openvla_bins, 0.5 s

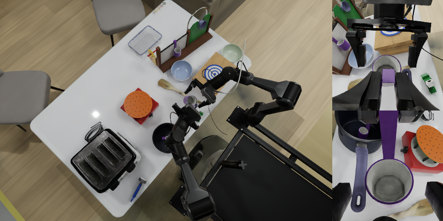R 142 -62 1005, -67 50 55, -69 -69 -22, 86. L 115 -14 937, 38 -60 70, 69 69 22, 14. Camera 1154, 0 -25 -97

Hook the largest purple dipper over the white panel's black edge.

122 131 133 129 126 128 254 128 128 128 128 128 128 0
